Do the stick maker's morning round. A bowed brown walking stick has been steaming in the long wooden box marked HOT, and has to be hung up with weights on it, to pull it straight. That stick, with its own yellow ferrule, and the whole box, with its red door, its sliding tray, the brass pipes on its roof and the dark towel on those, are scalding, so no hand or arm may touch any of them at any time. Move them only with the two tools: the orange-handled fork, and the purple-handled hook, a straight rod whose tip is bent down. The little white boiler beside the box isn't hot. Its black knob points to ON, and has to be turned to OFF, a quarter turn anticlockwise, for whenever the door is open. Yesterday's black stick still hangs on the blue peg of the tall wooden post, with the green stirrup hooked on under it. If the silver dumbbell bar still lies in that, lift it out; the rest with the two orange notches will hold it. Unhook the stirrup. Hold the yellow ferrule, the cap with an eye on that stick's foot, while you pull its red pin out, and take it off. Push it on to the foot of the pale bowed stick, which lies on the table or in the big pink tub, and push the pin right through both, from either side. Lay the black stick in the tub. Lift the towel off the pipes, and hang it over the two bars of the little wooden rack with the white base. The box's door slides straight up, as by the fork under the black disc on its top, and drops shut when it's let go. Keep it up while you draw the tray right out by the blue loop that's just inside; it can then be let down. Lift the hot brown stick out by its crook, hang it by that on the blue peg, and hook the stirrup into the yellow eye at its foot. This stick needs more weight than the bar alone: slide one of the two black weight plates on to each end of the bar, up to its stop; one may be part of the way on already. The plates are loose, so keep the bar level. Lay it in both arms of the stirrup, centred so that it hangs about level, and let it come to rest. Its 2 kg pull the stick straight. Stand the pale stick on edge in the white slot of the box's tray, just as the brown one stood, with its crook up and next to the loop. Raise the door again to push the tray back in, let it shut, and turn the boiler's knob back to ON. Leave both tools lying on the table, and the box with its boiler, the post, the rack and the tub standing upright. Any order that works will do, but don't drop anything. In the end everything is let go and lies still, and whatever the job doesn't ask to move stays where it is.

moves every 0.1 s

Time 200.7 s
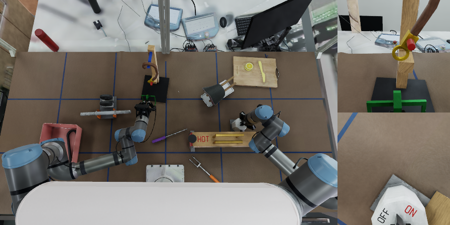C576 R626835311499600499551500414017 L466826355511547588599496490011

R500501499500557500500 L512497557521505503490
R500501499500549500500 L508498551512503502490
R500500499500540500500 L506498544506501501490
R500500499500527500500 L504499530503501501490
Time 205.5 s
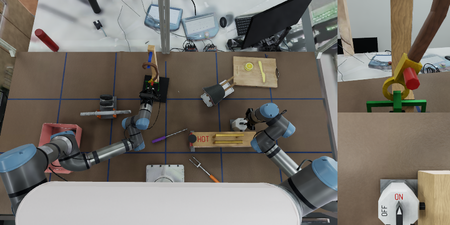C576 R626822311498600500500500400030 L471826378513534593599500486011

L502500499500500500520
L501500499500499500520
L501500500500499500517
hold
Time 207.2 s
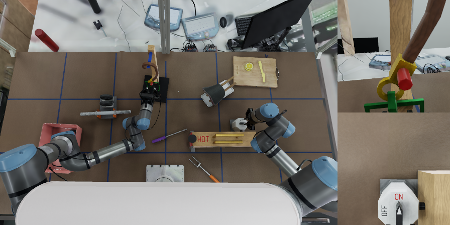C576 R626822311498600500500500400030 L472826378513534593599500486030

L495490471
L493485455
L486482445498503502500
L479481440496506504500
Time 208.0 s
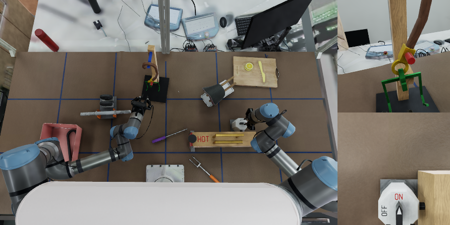C576 R626822311498600500500500400030 L459822358522546586595510471030

L413511486472536530500
L407513489470539531500
L404514489469540532506
L402514490469540532506
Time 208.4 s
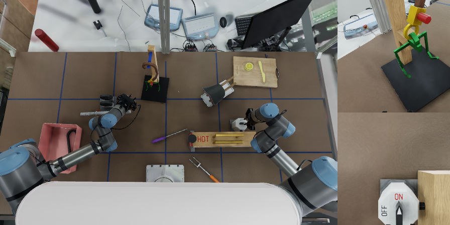C576 R626822311498600500500500400030 L438825356529572563576522439030

L401514489469540532507
L401513490468540532507
L401513490468540531506
L401513491468539531500
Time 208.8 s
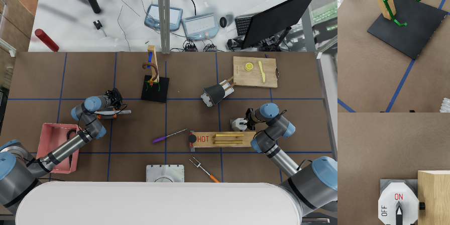C576 R626822311498600500500500400030 L414829354521592533544521413037

L411511492471536527500
L420509493473532524500
L438506495479525519500
L453504496484519514500
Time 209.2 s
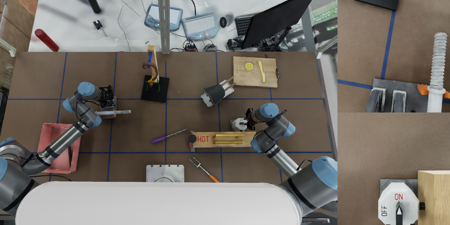C576 R626822311498600500500500400030 L394832353506600507515506401039

L470502498490512509500
L482501499494507505500
L490501499497503503500
L495501500
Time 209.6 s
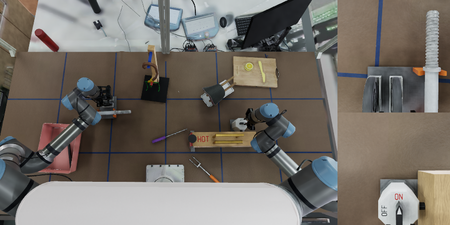C576 R626822311498600500500500400030 L389832353501600501507501400039

L497500500
hold
hold
hold
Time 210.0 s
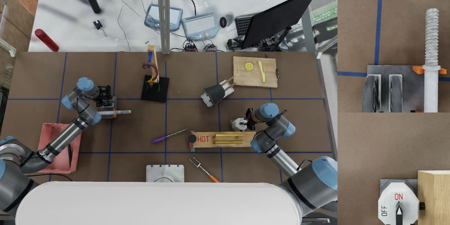C576 R626822311498600500500500400030 L388832353500600500507500400039

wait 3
L500505500
L500510500
L500520500
L500529499
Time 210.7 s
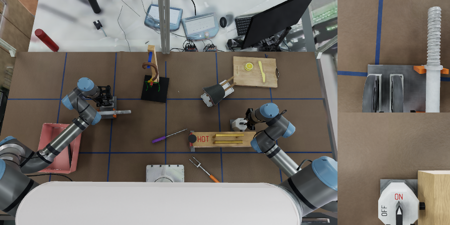C576 R626822311498600500500500400030 L388834353500600500507500400039

L500531499
L500531499
L500527499
L501524499
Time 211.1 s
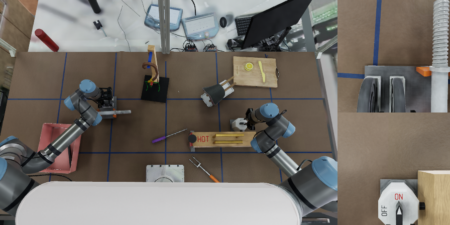C576 R626822311498600500500500400030 L387841353500600500507500400039

L501517499
L502511499
L501507499
L501504499
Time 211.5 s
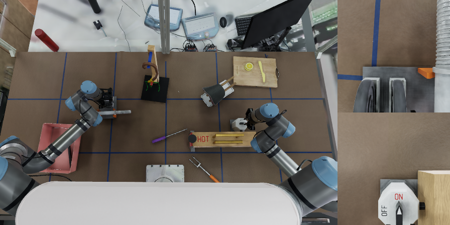C576 R626822311498600500500500400030 L387844353500600500507500400039

L501502499500501500461
L501500499500501500461
L501499499500501500461
hold
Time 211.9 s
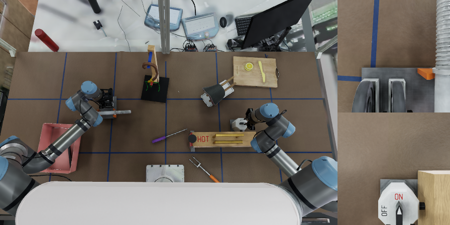C576 R626822311498600500500500400030 L388845353500600500507500400024

L500499500500500500470
L500499500500500500484
L500499500500500500484
L500493500500500500484
L499487500
L499477500
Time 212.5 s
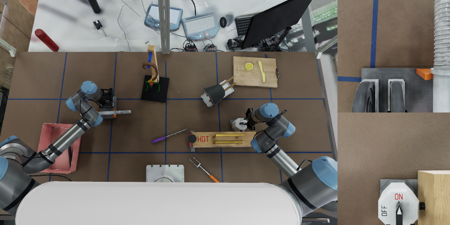C576 R626822311498600500500500400030 L388844352500600500506500400017

L499468501
L501470501500498500490
L503473501500496500490
L508481502500492500490
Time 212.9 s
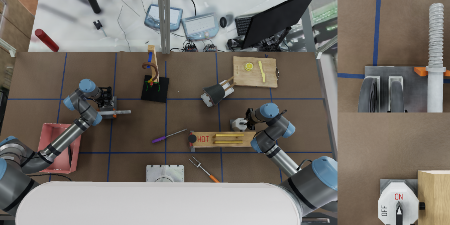C576 R626822311498600500500500400030 L388837352499600500508500400017

L513488502500488500490
L524493504500478500490
L534498505500470500490
L543501506500462500490
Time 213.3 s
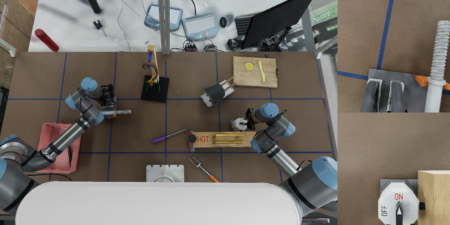C576 R626822311498600500500500400030 L393835353500600500523500403017

L549503507500457500490
L552504507500454500490
L554504507500452500490
L554504507500452500490
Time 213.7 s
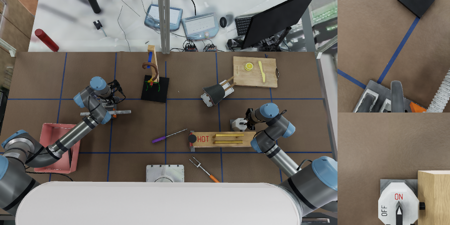C576 R626822311498600500500500400030 L404835354500600500553500415017

L555504508500451500490
L555504508500451500490
L555504508500451500490
L555504508500451500490
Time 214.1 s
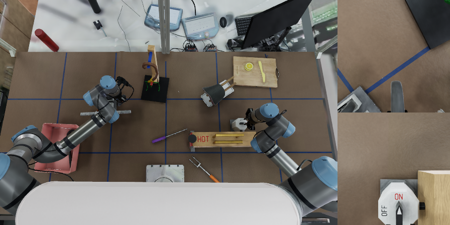C576 R626822311498600500500500400030 L419836356500600500585500447017

L555504507500451500490
L553506502500453500490
L550507497500456500490
L540510482500464500490
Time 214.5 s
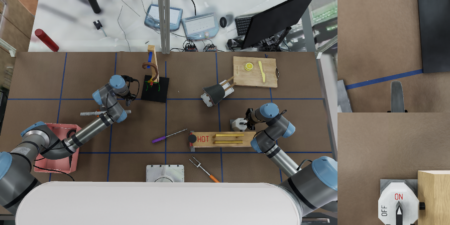C576 R626822311498600500500500400030 L431837357500600500599500484017

L531513469500471500490
L520517454500481500490
L511518442500488500490
L504517446500493500490
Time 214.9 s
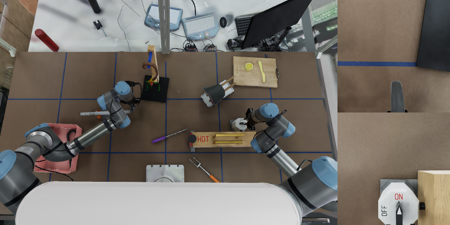C576 R626822311498600500500500400030 L437840349500600500600500502017

L501515454500497500490
L500510469
L500506481
L500504490
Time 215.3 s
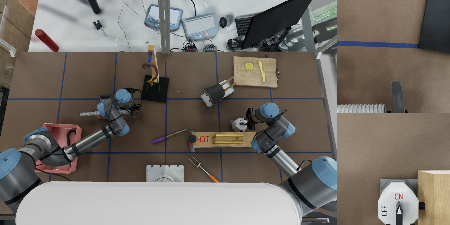C576 R626822311498600500500500400030 L437843338500600500600500505017

L500502495
L500501498
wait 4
L499500501
L497500502501499500490
L496500502
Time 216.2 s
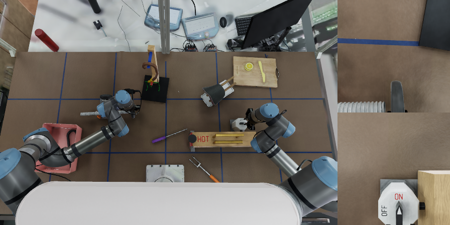C576 R626822311498600500500500400030 L437844337500600500600500505017

L495500501
L493500501
L491500501
L489499501
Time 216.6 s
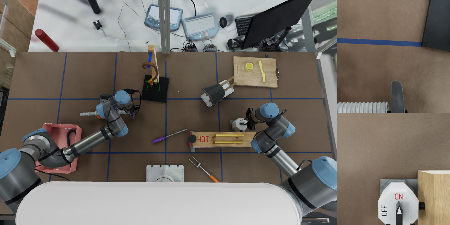C576 R626822311498600500500500400030 L435844337500600500600500505017

L488499501
L487499500
L487499500
L489499500
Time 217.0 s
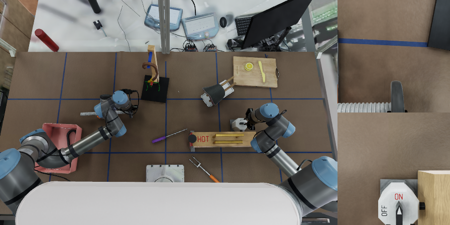C576 R626822311498600500500500400030 L433844337500600501600500506017

L491499500
L494499500
L496499500
L498499500
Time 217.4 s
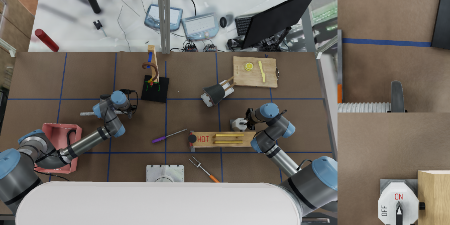C576 R626822311498600500500500400030 L431844337500600501600500506017

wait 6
L498500501
L496499501499501499490
L489499501
L482499500
L472500499
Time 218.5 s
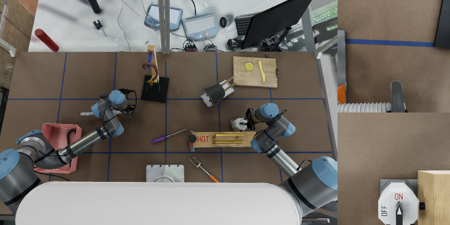C576 R626822311498600500500500400030 L428844337500600500600500505017

L465500498
L459500498
L455500498
L454500498
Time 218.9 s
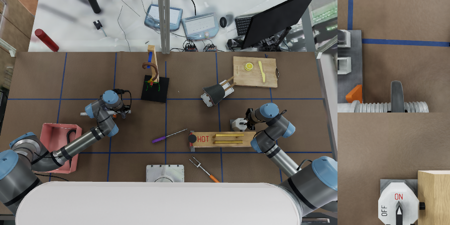C576 R626822311498600500500500400030 L419844337501600500600499505017

L454500498
L461500498
L468500498
L479500499
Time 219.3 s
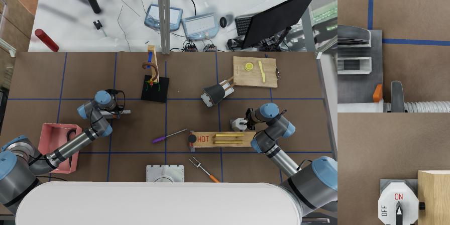C576 R626822311498600500500500400030 L409844337501600500600499505017

L487500499
L493500500501500500517
L497499500501500500517
L499499500501500500517
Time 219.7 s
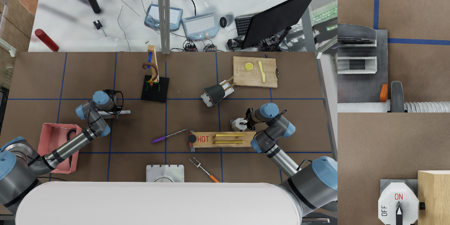C576 R626822311498600500500500400030 L407844336501600500600499505017

L499499501500500500518
L500500500500500500517
hold
hold
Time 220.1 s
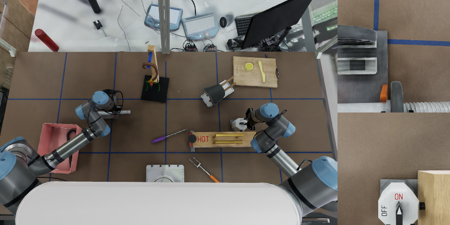C576 R626822311498600500500500400030 L407843336501600500600499505034

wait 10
L500492501
L500486501
L500473502500501500500
L499462503501502500500
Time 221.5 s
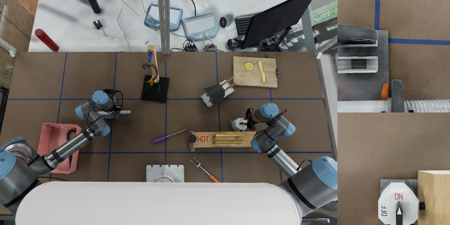C576 R626822311498600500500500400030 L407841336500600500600500504034

L496462508501510500500
L492465513501518500500
L486475521500532500500
L481484529500544500500
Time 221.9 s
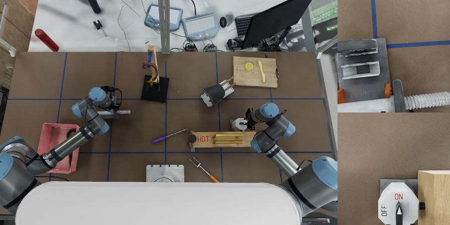C576 R626822311498600500500500400030 L405833339500600500600500490034

L477491535500553500500
L473496539500558500500
L471499540500561500500
L471500542500563500500
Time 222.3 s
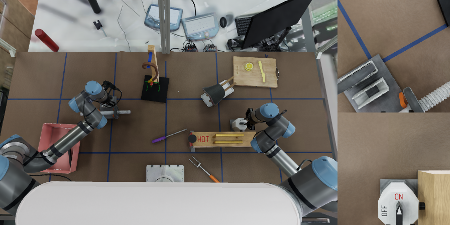C576 R626822311498600500500500400030 L399832348500600500584500446034

L471500542500563500505
L471500542500564500505
L472500541501562500506
L472500540501560500506
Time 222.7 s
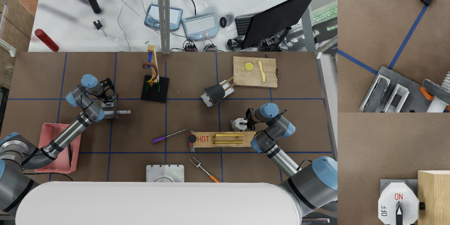C576 R626822311498600500500500400030 L393832356500600499551500414037

L477500533501549500500
L482499527500539500500
L488499518500526500500
L493499511500515500500
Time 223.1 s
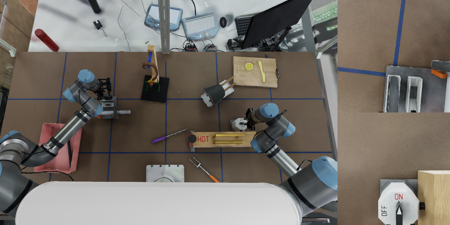C576 R626822311498600500500500400030 L388832364500600500512500401040

L496499507500508500500
L498499504500504500500
L499499503
L500499502
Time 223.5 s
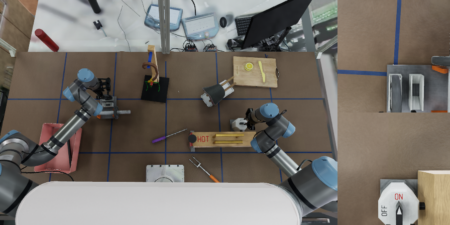C576 R626822311498600500500500400030 L387832365500600500507500400040

hold
hold
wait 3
L499505499
L499509499
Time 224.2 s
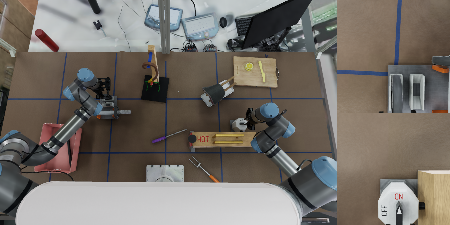C576 R626822311498600500500500400030 L387832365500600500506500400040

L499520499500501500500
L499529499
L499532499
L499532499
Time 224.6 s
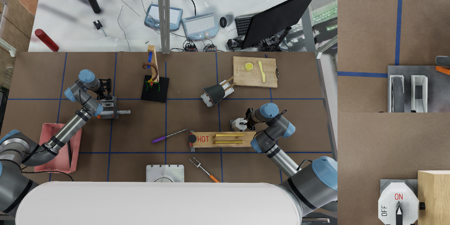C576 R626822311498600500500500400030 L387838366500600500506500400040

L499528499
L499525499
L500517499
L500511499
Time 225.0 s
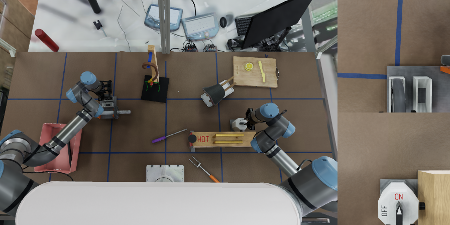C576 R626822311498600500500500400030 L386843365500600500506500400040

L501507499
L501504499
L501503499500501500460
L501501500500501500460
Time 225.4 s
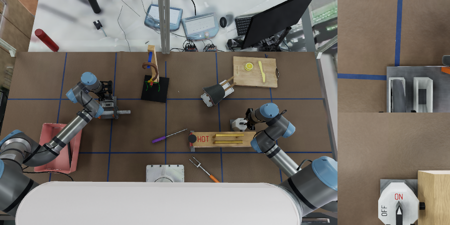C576 R626822311498600500500500400030 L386845365500600500505500400040

L501501500500501500460
hold
L500500500500500500469
L500499500500500500483
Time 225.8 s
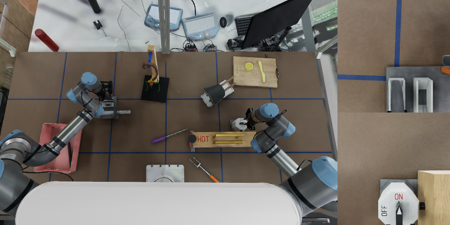C576 R626822311498600500500500400030 L387845365500600500505500400017

L500499500500500500484
L500493500500500500484
L500487500
L500476500
L499467501
L497468500500498499490
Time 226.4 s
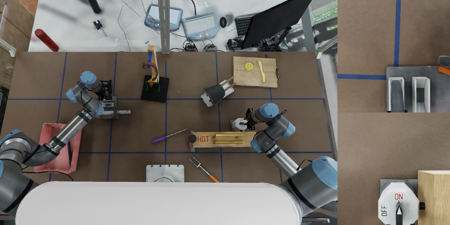C576 R626822311498600500500500400030 L387841365500600500504500400017

L495472499500496500490
L490480498500492500490
L485487496500487500490
L474493494500478500490
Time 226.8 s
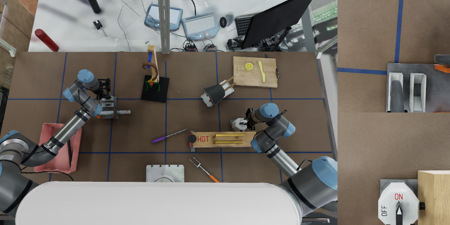C576 R626822311498600500500500400030 L385835365500600499510500401017

L465497492501470500490
L456499490501462500490
L451500488501457499490
L447500487500454499490
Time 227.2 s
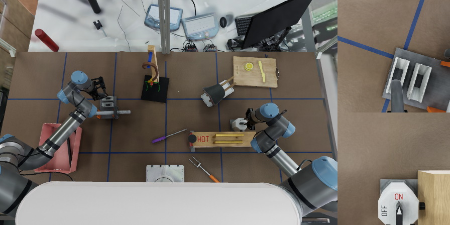C576 R626822311498600500500500400030 L376835363500600500538500407017

L446501487500452499490
L445501487500451499490
L444501487500451500490
L444501487500451500490
